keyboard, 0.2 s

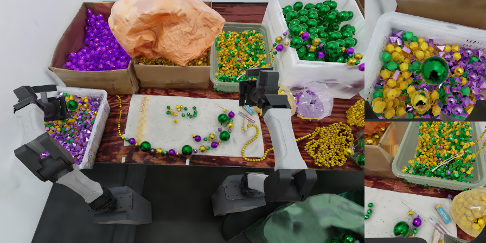R 270 736 487, -5 69 73, 100 -2 9, 63. L -570 825 456, -4 83 55, 99 -2 10, 51. Camera 958, -2 89 46, 100 2 0

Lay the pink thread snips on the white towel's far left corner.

R> d23 f39 w9 k8 q11 l4 x25 L> r38 s5 x1
